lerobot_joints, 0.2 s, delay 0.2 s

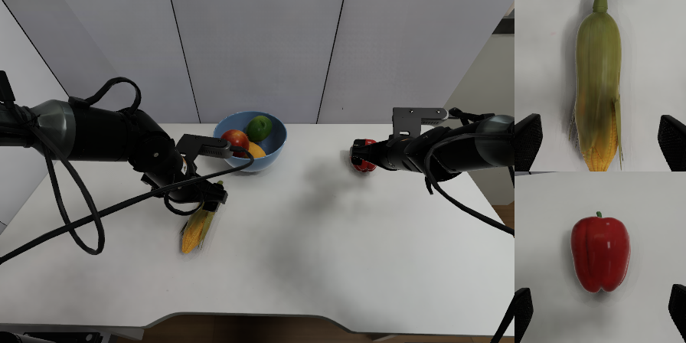R joints 7 100 -41 53 -16 -41, 408 -293 112, 70 -10 -71, -13 -99 1, 99. L joints -39 98 -52 11 35 -31, 279 122 103, 24 -6 -97, -27 -96 -1, 84. Camera -1 -20 523, 65 3 -76, 2 -100 -2
{"right_j1.pos": 7.1, "right_j2.pos": 100.0, "right_j3.pos": -40.8, "right_j4.pos": 53.1, "right_j5.pos": -16.3, "right_j6.pos": -41.2, "right_grip.pos": 99, "left_j1.pos": -38.9, "left_j2.pos": 97.6, "left_j3.pos": -52.1, "left_j4.pos": 10.5, "left_j5.pos": 35.4, "left_j6.pos": -30.9, "left_grip.pos": 84}

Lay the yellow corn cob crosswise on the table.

{"right_j1.pos": 7.1, "right_j2.pos": 100.0, "right_j3.pos": -40.8, "right_j4.pos": 53.1, "right_j5.pos": -16.3, "right_j6.pos": -41.2, "right_grip.pos": 100, "left_j1.pos": -38.7, "left_j2.pos": 105.0, "left_j3.pos": -47.8, "left_j4.pos": 15.1, "left_j5.pos": 24.2, "left_j6.pos": -36.4, "left_grip.pos": 84}
